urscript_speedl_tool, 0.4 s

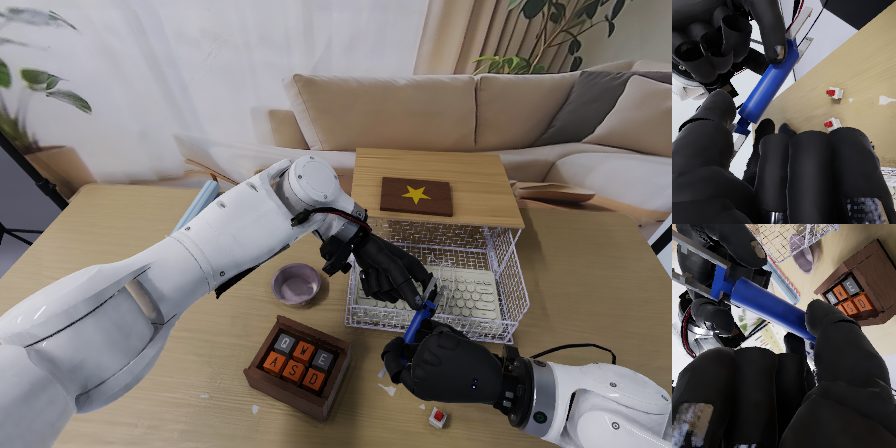R 96 499 238, -44 79 43, 80 56 -21, 16, tips 6 -131 205, 13 -150 194, -20 -127 106, -7 -125 94, 13 -116 90. L 120 475 288, 46 -4 -89, 50 83 22, 36, tips -22 131 208, -3 173 204, -19 130 106, -5 129 94, 12 123 88. Camera 719, 0 72 70, 100 1 0

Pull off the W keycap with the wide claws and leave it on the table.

speedl(in_tool([0.000, 0.000, 0.000, 0.00, 0.00, 0.00]), a=5) # right
rq_move(255) # right
set_thumb([0.000, 0.000, 0.000]) # right
set_index([0.000, 0.000, 0.000]) # right
set_middle([0.000, 0.000, 0.000]) # right
set_ring([0.000, 0.000, 0.000]) # right
set_little([0.000, 0.000, 0.000]) # right
speedl(in_tool([0.000, 0.000, 0.024, 0.00, 0.00, 0.00]), a=5) # left
rq_move(156) # left
set_thumb([0.000, 0.000, 0.000]) # left
set_index([0.000, 0.000, 0.000]) # left
set_middle([0.000, 0.000, 0.000]) # left
set_ring([0.000, 0.000, 0.000]) # left
set_little([0.000, 0.000, 0.000]) # left
